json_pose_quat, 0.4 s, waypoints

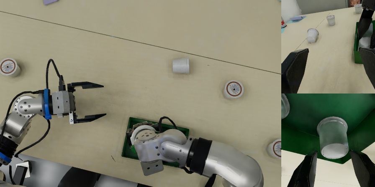R 228 -4 54, 29 21 -93, -58 82 0, 45. L 259 110 107, 42 -90 -14, -90 -39 -19, 65. Camera 133 -35 846, 23 7 -97, 31 -95 0
{"right": {"position": [0.228, -0.004, 0.054], "rotation": [0.173, -0.297, 0.938, 0.056], "gripper": 0.045}, "left": {"position": [0.259, 0.110, 0.107], "rotation": [0.295, 0.595, -0.466, 0.584], "gripper": 0.065}}

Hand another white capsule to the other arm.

{"right": {"position": [0.269, -0.016, 0.083], "rotation": [0.166, -0.296, 0.939, 0.056], "gripper": 0.044}, "left": {"position": [0.258, 0.110, 0.107], "rotation": [0.296, 0.596, -0.467, 0.583], "gripper": 0.066}}
